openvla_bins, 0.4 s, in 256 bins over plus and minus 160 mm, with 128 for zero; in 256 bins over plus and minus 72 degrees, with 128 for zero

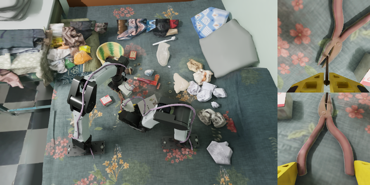R -70 103 1034, -35 -35 87, 89 -42 19, 70. L -120 -19 1042, 0 47 88, -61 70 -38, 6. Camera 981, -1 -46 -89

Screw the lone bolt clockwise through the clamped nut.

128 128 128 128 128 128 185 128 128 128 128 129 129 70
